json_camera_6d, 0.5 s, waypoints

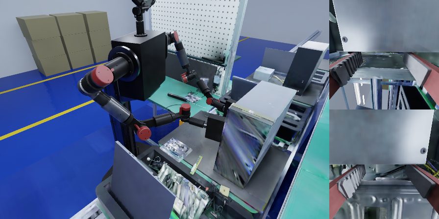R 373 129 913, 87 26 -42, -1 -85 -53, 65. L 487 62 1025, 60 41 -69, 2 85 52, 66. Base. Camera 857, 0 -83 -56
{"right": {"position": [0.373, 0.129, 0.913], "rotation": [0.492, -0.465, 0.736, -0.006, -0.847, -0.531], "gripper": 0.065}, "left": {"position": [0.487, 0.062, 1.025], "rotation": [-0.798, 0.326, -0.507, 0.019, 0.854, 0.520], "gripper": 0.066}, "base": [0.000, 0.000, 0.000]}

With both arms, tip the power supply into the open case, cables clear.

{"right": {"position": [0.389, 0.138, 0.900], "rotation": [0.494, -0.462, 0.736, -0.004, -0.848, -0.530], "gripper": 0.064}, "left": {"position": [0.503, 0.071, 1.012], "rotation": [-0.799, 0.325, -0.507, 0.019, 0.855, 0.519], "gripper": 0.065}, "base": [0.000, 0.000, 0.000]}
